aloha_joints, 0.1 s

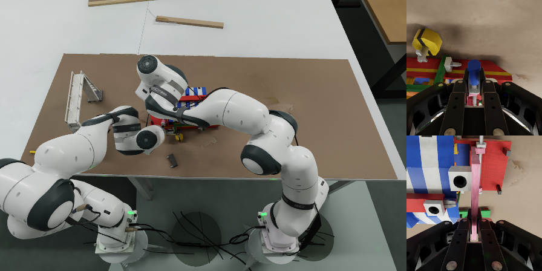R joints 48 28 4 -79 -19 117 -127, 499 174 195, 33 2 -94, -9 100 -1, 9. L joints -25 -23 -6 -165 59 165 91, 375 177 67, 54 -2 -84, -6 100 -6, 16. Camera -189 -7 1126, 46 -1 -89, 0 -100 2
[-0.437, -0.400, -0.102, -2.882, 1.035, 2.886, 1.595, 0.18, 0.830, 0.481, 0.076, -1.377, -0.325, 2.041, -2.208, 0.10]

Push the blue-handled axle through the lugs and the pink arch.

[-0.436, -0.392, -0.103, -2.871, 1.033, 2.877, 1.596, 0.00, 0.830, 0.481, 0.076, -1.377, -0.325, 2.041, -2.208, 0.00]
